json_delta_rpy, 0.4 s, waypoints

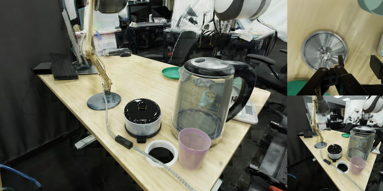R 485 -161 99, 1 0 -100, -46 89 0, 50. Camera 204 530 349, 65 -58 -49, -67 -74 -2

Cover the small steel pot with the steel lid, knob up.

{"arm": {"position": {"x": 50.8, "y": -45.0, "z": -19.6}, "rotation": {"roll": 0.0, "pitch": 0.4, "yaw": -1.8}}}
